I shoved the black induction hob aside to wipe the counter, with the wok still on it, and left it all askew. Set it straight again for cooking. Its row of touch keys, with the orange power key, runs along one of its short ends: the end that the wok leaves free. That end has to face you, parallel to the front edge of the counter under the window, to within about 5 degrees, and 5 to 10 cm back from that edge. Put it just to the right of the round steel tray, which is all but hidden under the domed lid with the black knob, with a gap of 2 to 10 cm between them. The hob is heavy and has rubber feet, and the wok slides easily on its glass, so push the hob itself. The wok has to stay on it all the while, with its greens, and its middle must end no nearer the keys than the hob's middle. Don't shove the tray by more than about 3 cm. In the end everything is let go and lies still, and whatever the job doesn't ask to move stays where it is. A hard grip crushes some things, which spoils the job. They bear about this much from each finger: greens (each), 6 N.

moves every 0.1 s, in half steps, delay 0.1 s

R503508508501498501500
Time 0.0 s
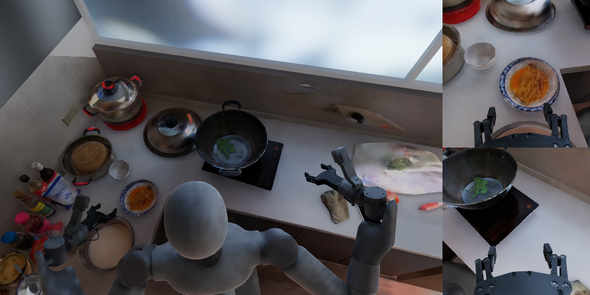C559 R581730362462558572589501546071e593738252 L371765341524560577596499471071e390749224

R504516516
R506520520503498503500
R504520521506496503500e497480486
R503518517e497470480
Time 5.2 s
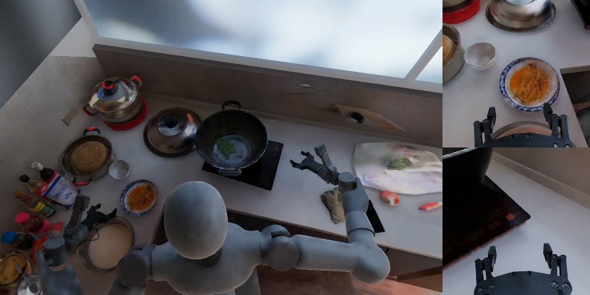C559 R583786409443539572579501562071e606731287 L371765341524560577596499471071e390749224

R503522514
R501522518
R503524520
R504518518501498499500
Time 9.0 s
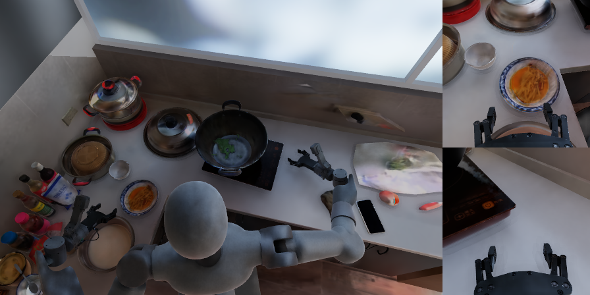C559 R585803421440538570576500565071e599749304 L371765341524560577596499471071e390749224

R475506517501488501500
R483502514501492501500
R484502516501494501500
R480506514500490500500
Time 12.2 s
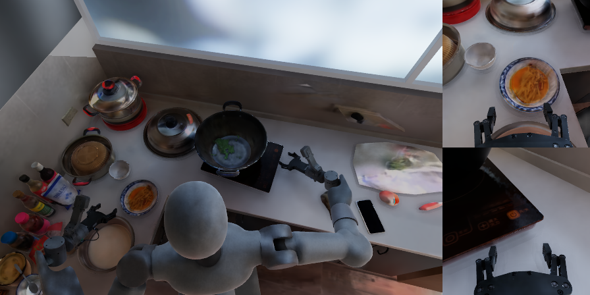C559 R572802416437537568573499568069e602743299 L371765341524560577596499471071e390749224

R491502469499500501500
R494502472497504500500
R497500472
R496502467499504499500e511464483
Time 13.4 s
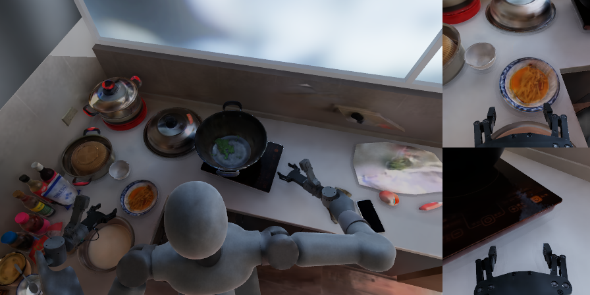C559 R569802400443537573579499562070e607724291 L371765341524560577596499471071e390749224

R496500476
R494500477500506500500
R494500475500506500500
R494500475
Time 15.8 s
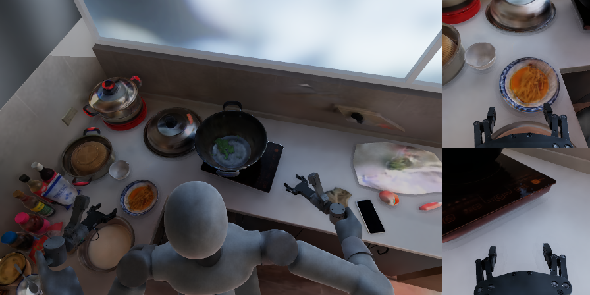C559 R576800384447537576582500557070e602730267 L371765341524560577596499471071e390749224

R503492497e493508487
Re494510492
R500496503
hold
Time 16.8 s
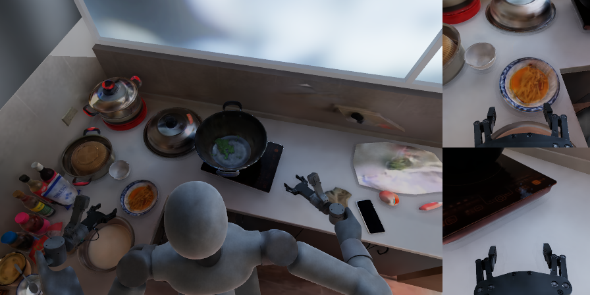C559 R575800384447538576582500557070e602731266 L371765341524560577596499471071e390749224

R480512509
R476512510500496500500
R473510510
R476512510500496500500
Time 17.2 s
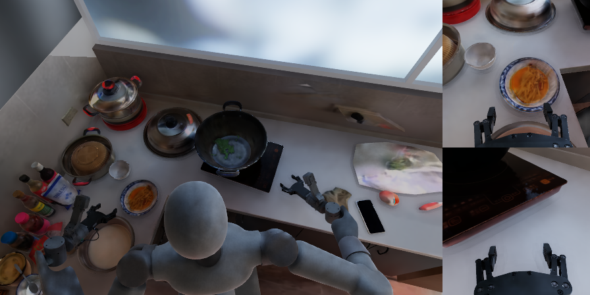C559 R571802385445538575581500559070e603732269 L371765341524560577596499471071e390749224

R475514509
R476512510501496499500e501512516
R476512510e500514514
R477510511501496501500
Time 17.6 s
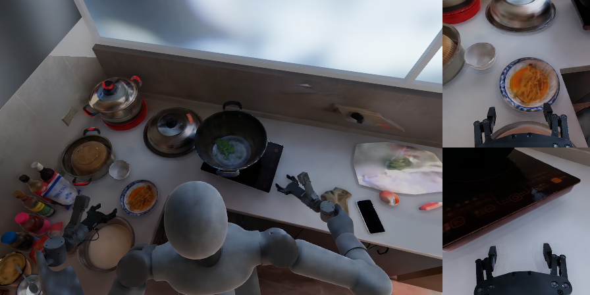C559 R565805386444538574579500561070e603733272 L371765341524560577596499471071e390749224

R476508510
R476506513
R480502511
R484498507
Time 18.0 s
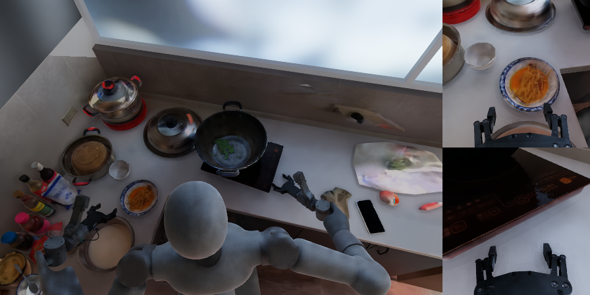C559 R561807388443537573579501562070e604734275 L371765341524560577596499471071e390749224

R489496506
R489494506
R487488510
R486482511
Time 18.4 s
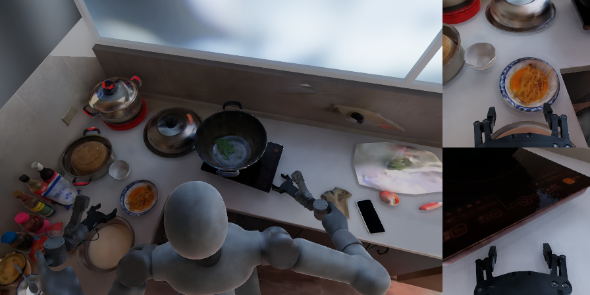C559 R560808389443538573579501561070e604735276 L371765341524560577596499471071e390749224

R484474510
R482468513
R482462513506498503500
R480456514507498501500
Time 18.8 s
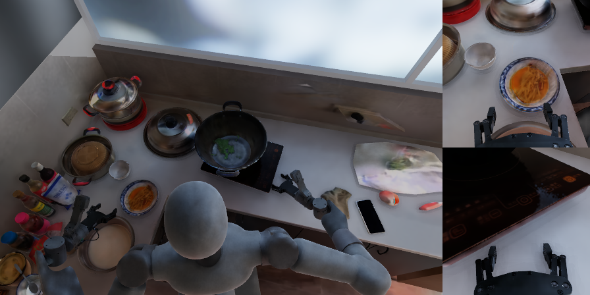C559 R559808389444541572579501561070e604734276 L371765341524560577596499471071e390749224

R480458514508498503500
R479462513510498504500
R476464510510498504500
R473462507508498506500
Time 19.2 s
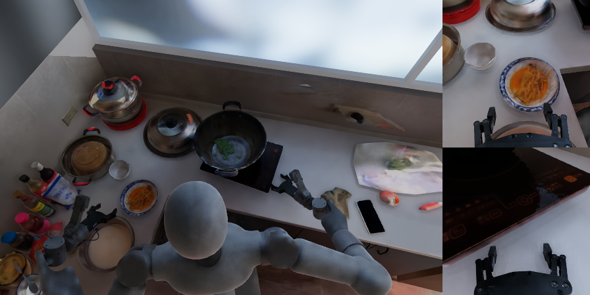C559 R559807388445542572580501561070e604733275 L371765341524560577596499471071e390749224

R467462504508500506500
R463464500510500504500
R463464500510500504500
R463464500510500504500
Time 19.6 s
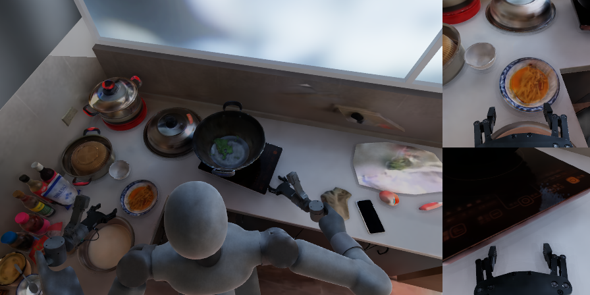C559 R555807386446542573580501560070e603733272 L371765341524560577596499471071e390749224

R462464501508500503500
R462464501507500504500
R463464503508500506500
R462464501510500504500
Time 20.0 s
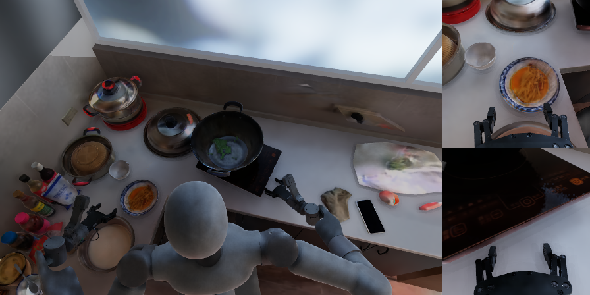C559 R551807383447543573581501558070e603733269 L371765341524560577596499471071e390749224

R458466500510500504500
R460466500508500506500
R462466501508500506500e493510487
R460466503508500506500
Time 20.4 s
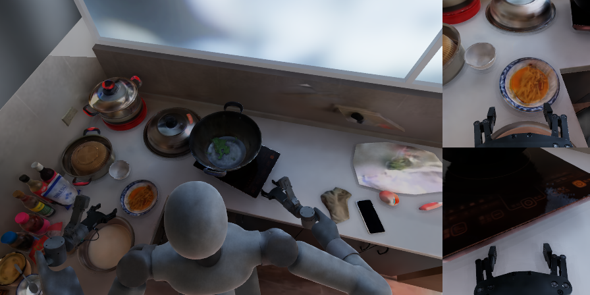C559 R547807381448542574582501557070e602734268 L371765341524560577596499471071e390749224

R458466500508500506500
R463466503510500504500
R462466504510500504500
R460466503508500506500
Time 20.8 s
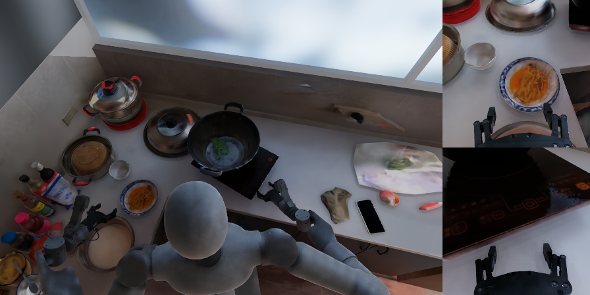C559 R541807378450542575583500555070e601735265 L371765341524560577596499471071e390749224

R456464501508500506500
R462466504508500506500
R462466504508502506500
R460466506510502504500
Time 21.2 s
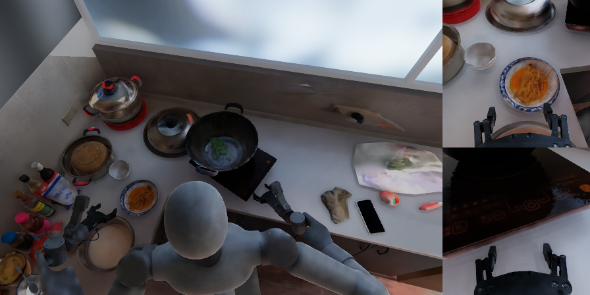C559 R536807376451542576584501554070e600735264 L371765341524560577596499471071e390749224

R456464504510500504500
R462464507508500506500
R462464507508500506500
R460464509510502504500
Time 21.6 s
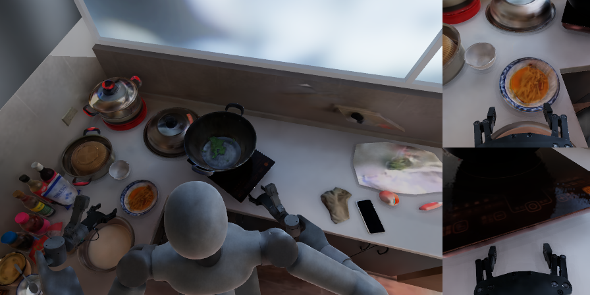C559 R531807374452542577585500553070e600737264 L371765341524560577596499471071e390749224

R460464509508502506500
R467462510508500506500
R473462513511500506500
R482474513511500506500
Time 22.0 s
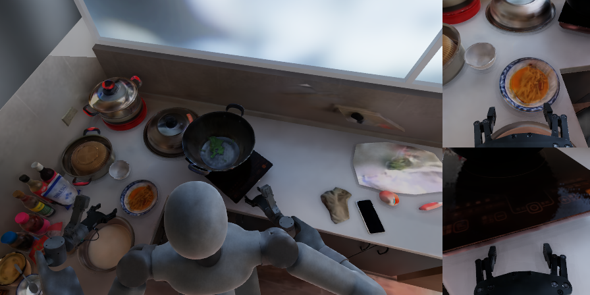C559 R527807372453543577586500552071e599738264 L371765341524560577596499471071e390749224

R487482513508500506500
R494486511508500506500
R497486508508500503500
R503488503507500501500
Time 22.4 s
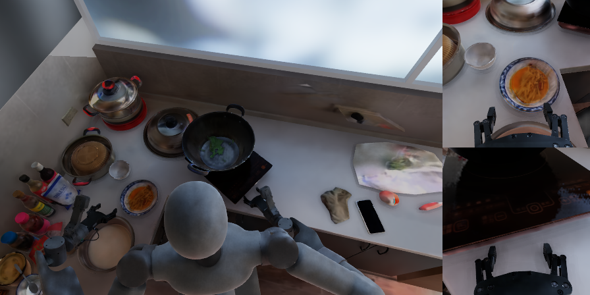C559 R526808372453541578586500551071e599740264 L371765341524560577596499471071e390749224

R507490499506500503500
R513490493
R517490489
R511494492
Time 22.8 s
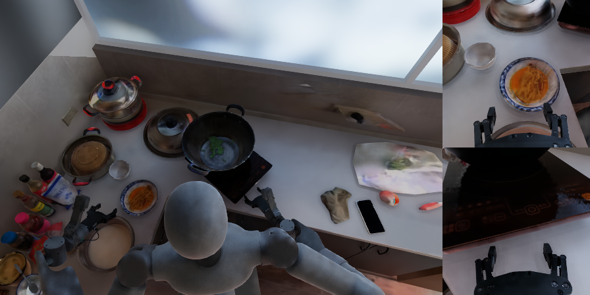C559 R527806371452537579586500552071e598738262 L371765341524560577596499471071e390749224

R511492489
R516486484
R514490489
R513488490
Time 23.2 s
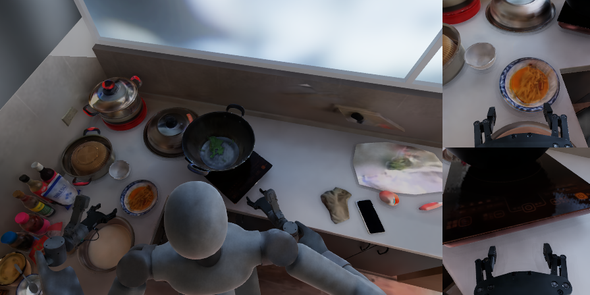C559 R530804368452537579586500552071e598734260 L371765341524560577596499471071e390749224

R514482489
R513484490e484490467
R513484490e479494462
R516478490
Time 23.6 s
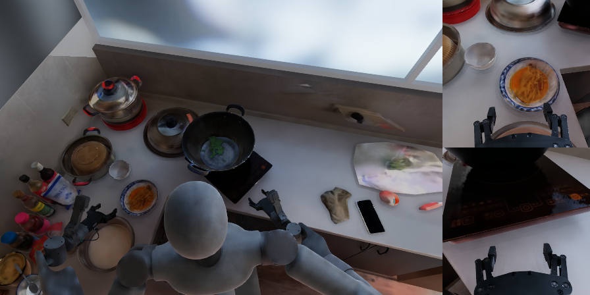C559 R532801366452537579585500552071e597731256 L371765341524560577596499471071e390749224

R511482492
R506494497e486502480
R503498500e487510484
R503498503
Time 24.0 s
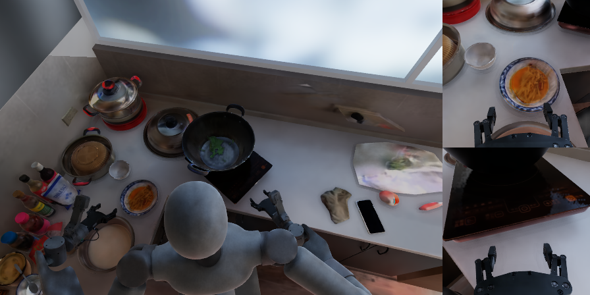C559 R533799365452538579586500552071e594730251 L371765341524560577596499471071e390749224

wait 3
L501500501e499502501
L504504510501502499500e499504504
L510508521506502497500e494510508
L516510533507502496500e492516514
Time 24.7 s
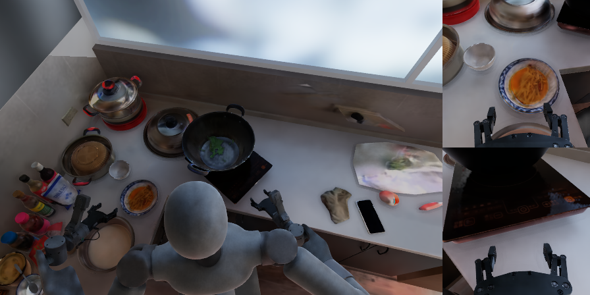C559 R533799365452537580586500552071e594731250 L371766342525559577595499470071e390750225

L523512540508504494500e489520520
L530512549510506493500e486524525
L535512558511506492500e483526531
L542512565514508492500e482528535
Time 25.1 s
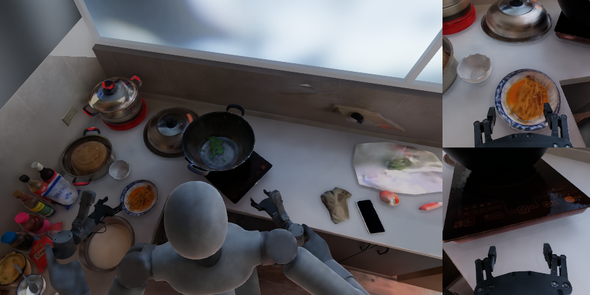C559 R533799365452537580586500552071e594731250 L376769351529553580595498468071e388754229

L551514571514508492500e480530540
L558512575514508489500e477530545
L565510576514510489500e476528550
L571510576513510490500e475526554
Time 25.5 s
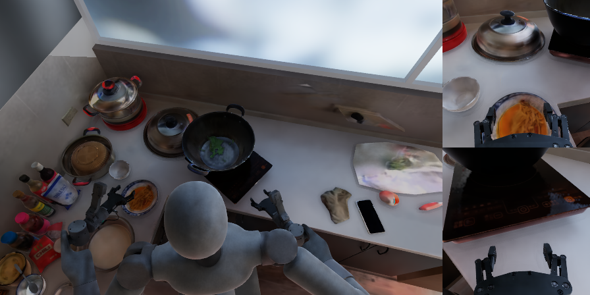C559 R533799365452537580586500552071e594731250 L387771365536542583593495462071e384759237

L579508576513510490500e475524557
L585506573511510492500e475520557
L586506569510510493500e475516559
L588508562508508494500e475512559
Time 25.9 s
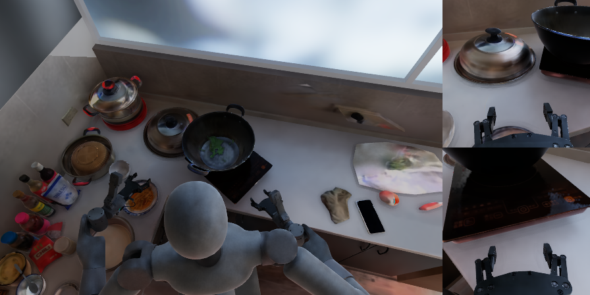C559 R533799365452537580586500552071e594731250 L402773381543533584590493456071e379764247

L588510556507508493500e476508558
L589514549506508494500e476504561
L583518544503506497500e477500559
L578522535e477496557
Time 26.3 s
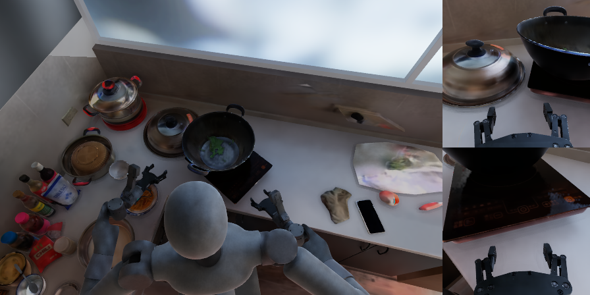C559 R533799365452537580586500552071e594731250 L420775392548527584587492452071e374765259

L571526528e477492554
L562530523500502503500e479488550
L552534516499502504500e480486548
L542536511497500506500e482484544
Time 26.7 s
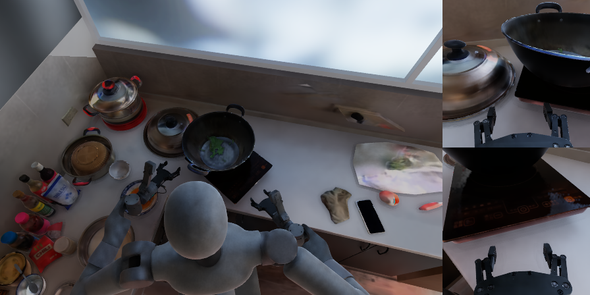C559 R533799365452537580586500552071e594731250 L432780397549526583587492452071e370764269

L534540508496498507500e483482540
L525540503496498507500e484482535
L516540501496496507500e486480531
L508540500496496507500e486480528
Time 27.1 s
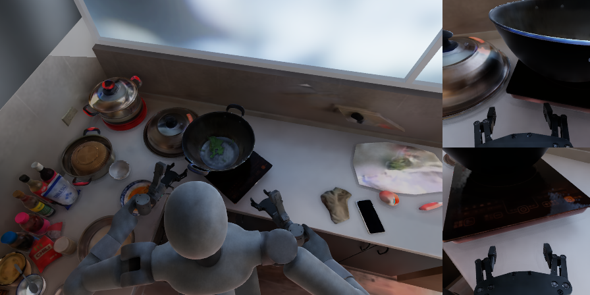C559 R533799365452537580586500552071e594731250 L439789399546531583588495453071e367760277

L501536499497496508500e489482523
L496532499497496508500e490484518
L494528497496496507500e492486514
L493522496497496506500e493488513
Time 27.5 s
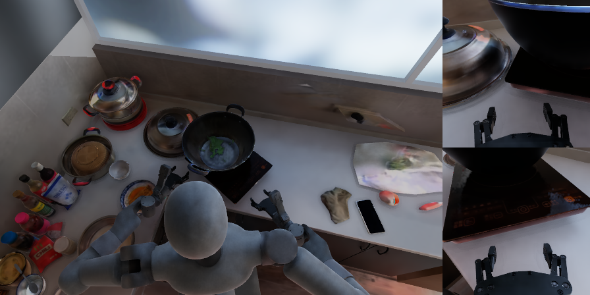C559 R533799365452537580586500552071e594731250 L440796399541535584590498456071e365757282

L494516497e494490508
L494512500499498501500e497494506
L496506501e500498503
hold
